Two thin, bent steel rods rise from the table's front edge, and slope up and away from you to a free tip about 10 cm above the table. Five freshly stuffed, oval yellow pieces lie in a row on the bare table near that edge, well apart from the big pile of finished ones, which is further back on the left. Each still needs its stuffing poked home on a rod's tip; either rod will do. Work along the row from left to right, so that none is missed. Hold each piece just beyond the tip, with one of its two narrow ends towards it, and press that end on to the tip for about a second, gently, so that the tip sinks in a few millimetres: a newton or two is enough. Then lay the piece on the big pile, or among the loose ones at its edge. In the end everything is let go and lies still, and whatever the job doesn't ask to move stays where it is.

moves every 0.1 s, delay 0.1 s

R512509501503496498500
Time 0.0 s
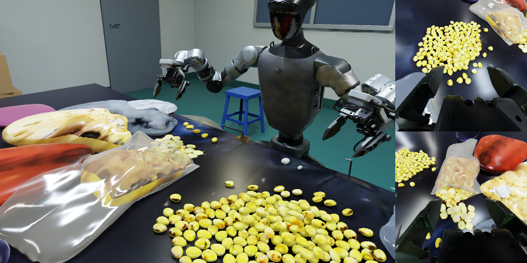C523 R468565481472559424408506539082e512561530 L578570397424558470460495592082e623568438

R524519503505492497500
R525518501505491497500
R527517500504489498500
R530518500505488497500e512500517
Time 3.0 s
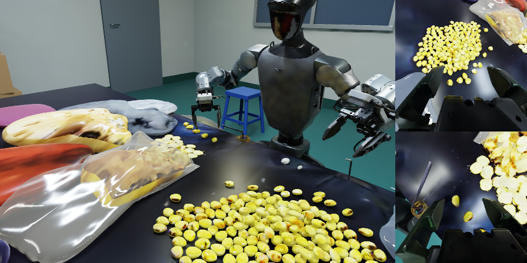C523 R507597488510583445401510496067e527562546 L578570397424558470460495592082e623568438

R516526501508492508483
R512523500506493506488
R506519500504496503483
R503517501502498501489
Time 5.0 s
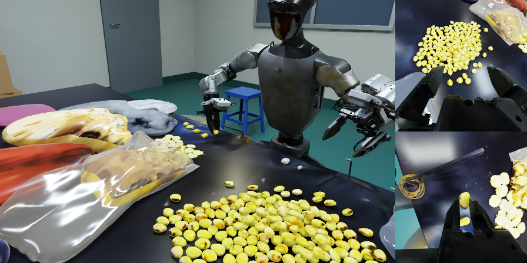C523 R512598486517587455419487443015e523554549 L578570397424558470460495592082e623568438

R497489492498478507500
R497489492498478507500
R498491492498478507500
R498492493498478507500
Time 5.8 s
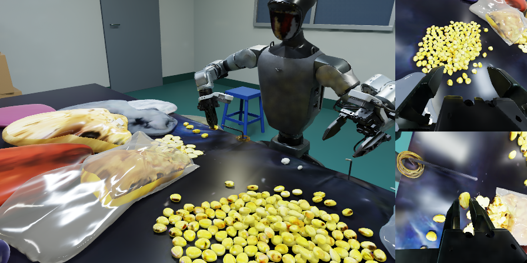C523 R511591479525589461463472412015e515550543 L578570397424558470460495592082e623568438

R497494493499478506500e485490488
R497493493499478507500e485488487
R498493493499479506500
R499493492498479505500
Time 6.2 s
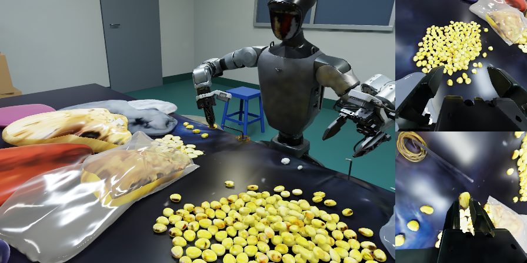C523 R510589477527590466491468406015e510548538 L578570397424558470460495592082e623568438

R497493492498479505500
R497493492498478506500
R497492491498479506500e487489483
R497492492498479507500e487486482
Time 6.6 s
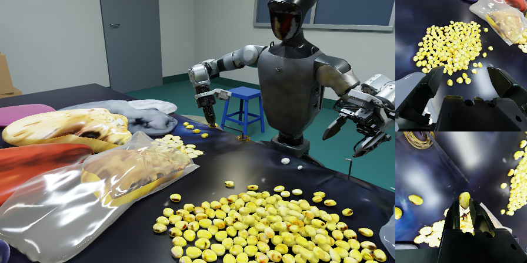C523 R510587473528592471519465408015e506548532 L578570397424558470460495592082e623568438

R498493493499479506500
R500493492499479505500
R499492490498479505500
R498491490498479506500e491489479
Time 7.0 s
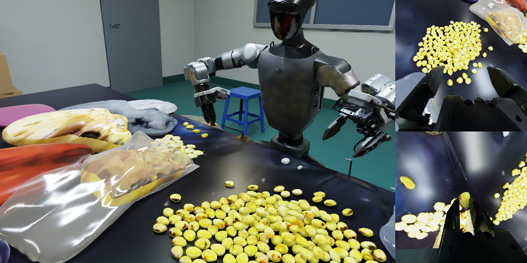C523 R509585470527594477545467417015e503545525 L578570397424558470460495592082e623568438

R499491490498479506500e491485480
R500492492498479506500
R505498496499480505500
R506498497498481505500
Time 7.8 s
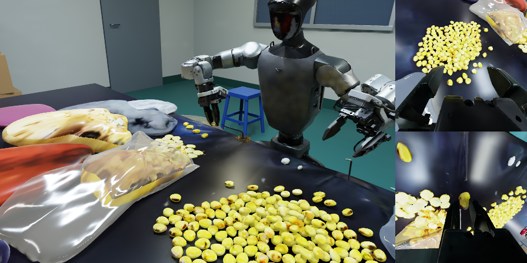C523 R512584469524596485577472442015e500542517 L578570397424558470460495592082e623568438

R505499500
R501497499
R499496497
R498495497
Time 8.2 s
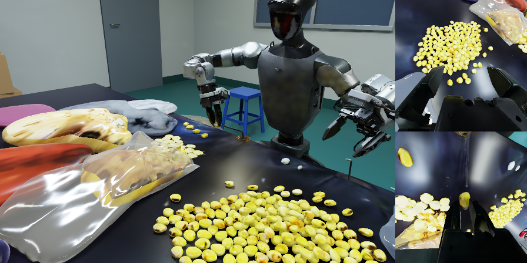C523 R513585470525596486577472443015e500541518 L578570397424558470460495592082e623568438

R498494496
R498494496
R498494496
R498495496
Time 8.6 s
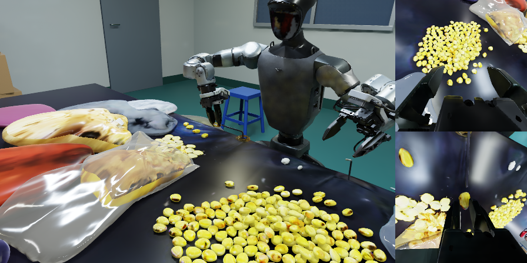C523 R513585470524596485577472442015e500540518 L578570397424558470460495592082e623568438

R499496497
R499498498
hold
hold
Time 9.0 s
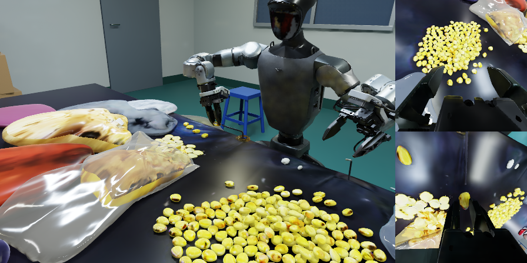C523 R513584469525596484576471442015e500540518 L578570397424558470460495592082e623568438

hold
hold
R503501503
R505502505
R505503506
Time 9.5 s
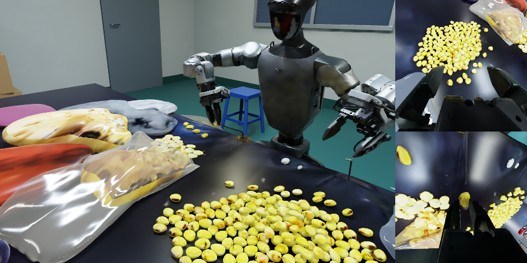C523 R514584470525595484576470442015e500540519 L578570397424558470460495592082e623568438

R504504505
R504505505
R505505506
R506505506
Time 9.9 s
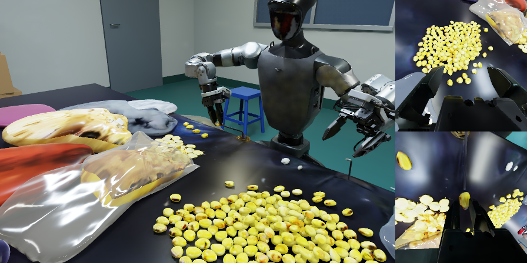C523 R515585471525595484576470442015e501540521 L578570397424558470460495592082e623568438

R504504505
R502503503
R501502502
R500502502
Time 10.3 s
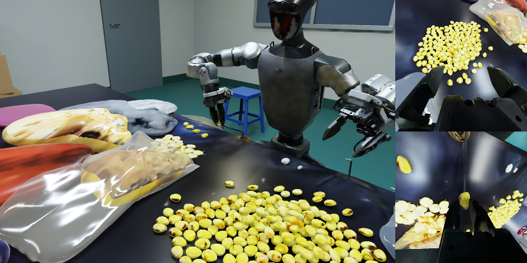C523 R516586472525595483576470442015e501541522 L578570397424558470460495592082e623568438

R500502502
R500502502
R500502502
R500502501
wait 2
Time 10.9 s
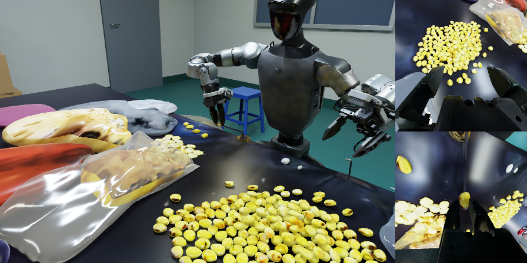C523 R516586472524595483576470442015e501541522 L578570397424558470460495592082e623568438

hold
hold
hold
R495496491500504498500
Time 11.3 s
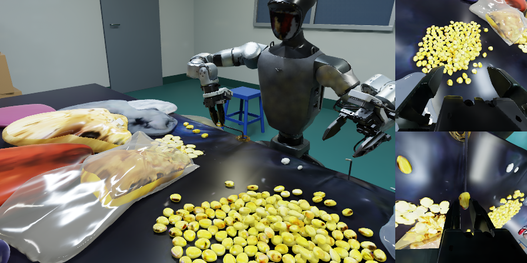C523 R516586472524596483576470442015e501541521 L578570397424558470460495592082e623568438

R488491482500508496500
R492491472500514492500
R497494468500519489500
R505499466500522488500
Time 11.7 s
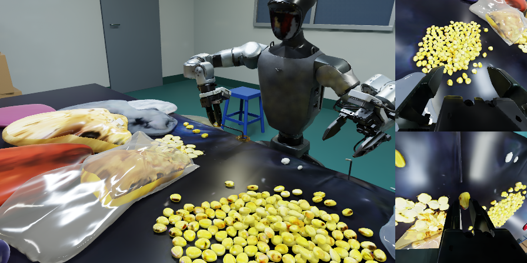C523 R514585465528594481566467433015e500542517 L578570397424558470460495592082e623568438

R507499466499523488500
R509500466499522489500
R509500465499522489500
R511501465499522488500
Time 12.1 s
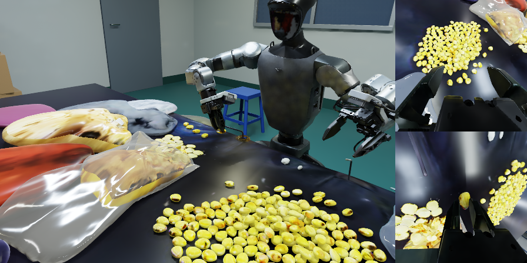C523 R517586455534591475545461419015e501545512 L578570397424558470460495592082e623568438

R510500465499523489500
R509500465499523489500
R510500465499522489500
R510500465499522489500
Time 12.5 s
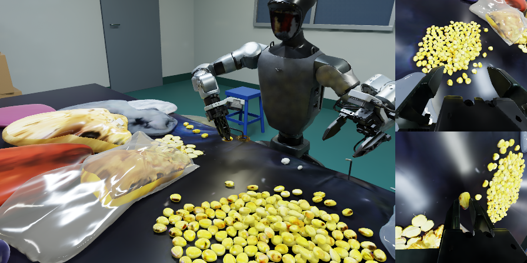C523 R522587442538585465513457411015e503550506 L578570397424558470460495592082e623568438

R509500465499522489500
R507501466499523490500
R507500465499523490500
R507500465499522490500
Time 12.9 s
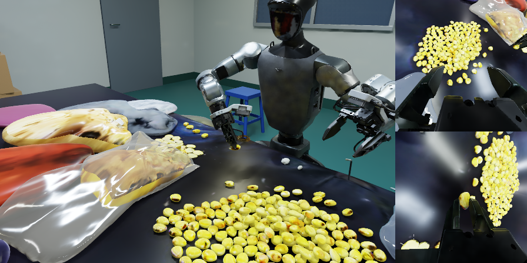C523 R526589431539580455483458411015e506554499 L578570397424558470460495592082e623568438

R505500465499523490500
R506499465499522490500
R506498464499523490500
R505497464498523491500
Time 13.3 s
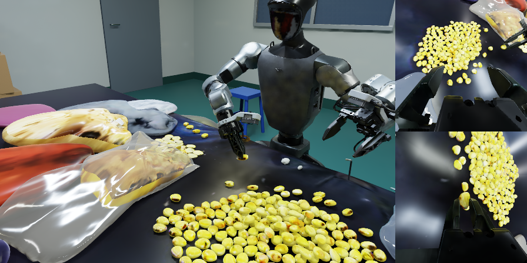C523 R530591421537576447459463417015e511557493 L578570397424558470460495592082e623568438

R504499465499523491500
R504500466499522491500
R504502466499522490500
R504505469499521491500
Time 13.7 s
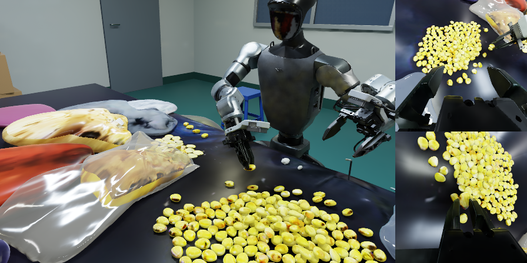C523 R534593409531572438431471433015e519559483 L578570397424558470460495592082e623568438

R503507474499518492500
R502506479499514494500
R501505484498510497500
R500503487498507498500
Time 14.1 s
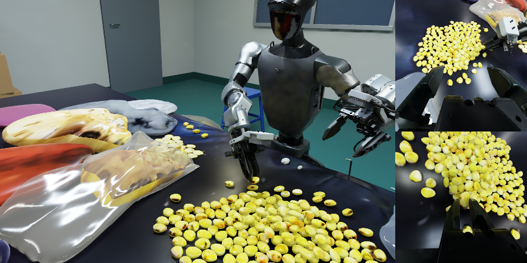C523 R535598402524571433417479448015e526559478 L578570397424558470460495592082e623568438

R502502489497504499500
R504500489497502499500
R504499490497502500500
R505499490498502500500
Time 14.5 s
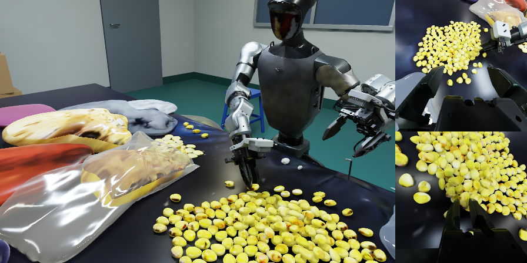C523 R534601400522570432414481453015e529559476 L578570397424558470460495592082e623568438

R504499490
R504498491498501500500
R503496494
R503495495
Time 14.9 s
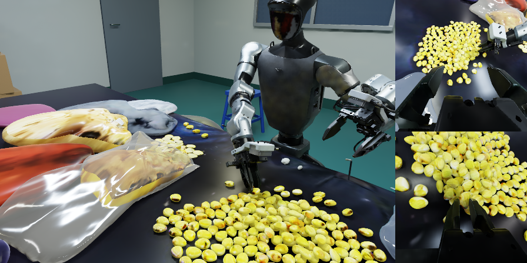C523 R535602399521570431412483456015e531557474 L578570397424558470460495592082e623568438

R504493495498498502500
R504493495498498502500
R504492495497498502500
R504494496498498502500
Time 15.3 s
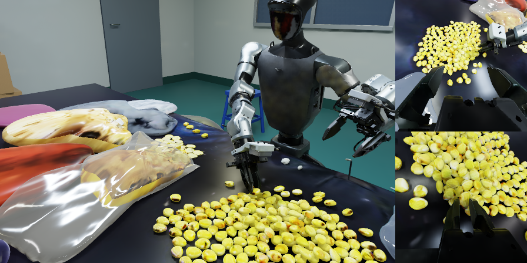C523 R535602398521569431412482456015e532557474 L578570397424558470460495592082e623568438

R504496497
hold
hold
hold
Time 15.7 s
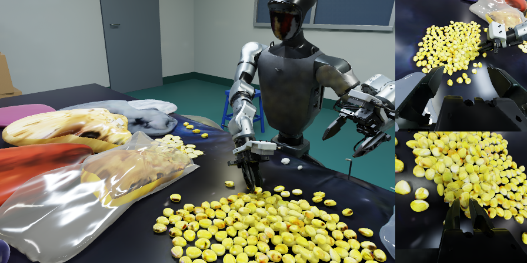C523 R536601398521569430413481455015e532557474 L578570397424558470460495592082e623568438

hold
R500499500500500500519
R500499500500500500519
R500498500500500500513
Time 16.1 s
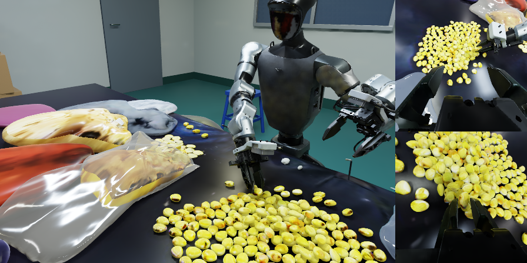C523 R536601398521568430413481455027e532557474 L578570397424558470460495592082e623568438

hold
R496487510501495501500
R492477520502491503500
R492475529502485505500
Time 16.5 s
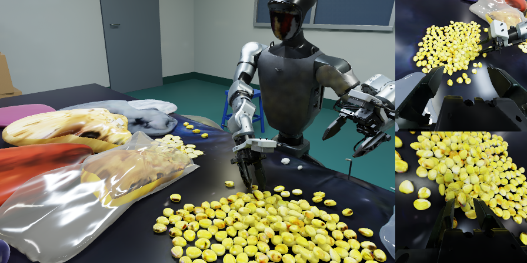C523 R535598399522569431414481453034e529557476 L578570397424558470460495592082e623568438

R490483535504482507500
R494490525503486505500
R495493525503485504500
R489495530503484505500
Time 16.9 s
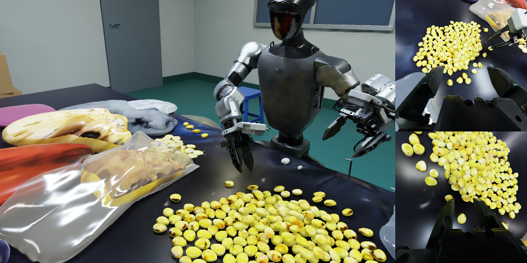C523 R531592410530574439427477435034e518558484 L578570397424558470460495592082e623568438

R488496525502488504500
R493495525502486504500
R488496530503484504500
R487497525502487504500
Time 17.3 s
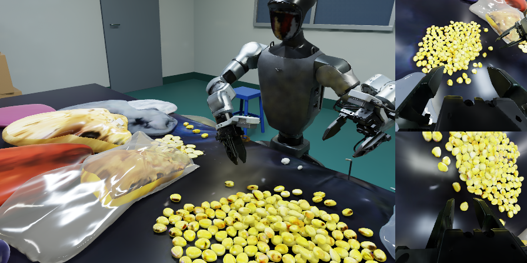C523 R525591420534578448441474423034e512557490 L578570397424558470460495592082e623568438

R488497525502487503500
R486496529502484504500
R487497525502488503500
R487496526502487504500
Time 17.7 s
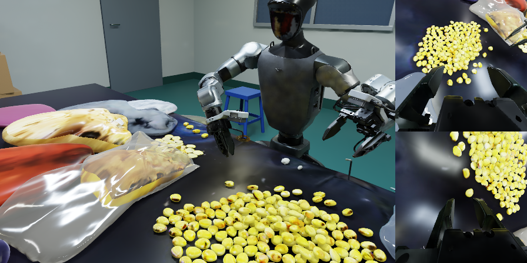C523 R520591430537582457458474413034e507554496 L578570397424558470460495592082e623568438

R485496530502485504500
R484496525502489504500
R486496525502487503506
R483496530503486504506
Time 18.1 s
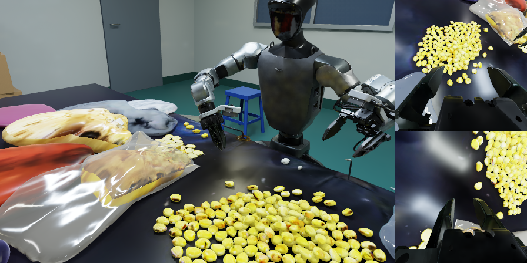C523 R517590437539585465473475407035e504552501 L578570397424558470460495592082e623568438

R483497525502489504500
R485497527501488504500
R484498531502486504500
R485497526502489503500e494484513
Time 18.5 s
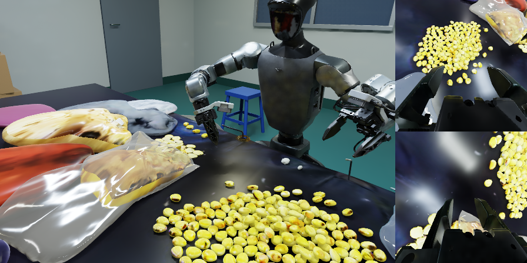C523 R511590449538589477494478403040e502548505 L578570397424558470460495592082e623568438

R488498527502488503500e494483513
R487499532502486504500
R491500527502489503500
R491500528501488504505
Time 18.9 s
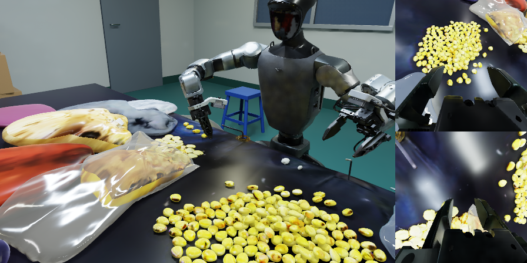C523 R507590457536592485510481402040e500544509 L578570397424558470460495592082e623568438

R490501534502487505505
R490501528502489504500e498486513
R493502528502488505500e499484512
R494505535503486505500
